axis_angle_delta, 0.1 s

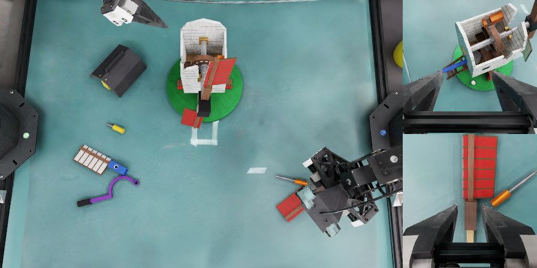R -126 -247 27, -16 20 -97, 80 60 0, 29. L 187 60 224, -25 -66 -71, -93 36 -1, 61. Camera -165 -11 786, 22 2 -98, 1 -100 -2

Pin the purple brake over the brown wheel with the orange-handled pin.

right position: 0.3 -0.3 -1.1; rotation: -0.69 -0.11 -0.72 0.5; gripper: 2.8
left position: 0.0 0.0 0.0; rotation: 0.32 -0.36 -0.88 0.1; gripper: 6.1
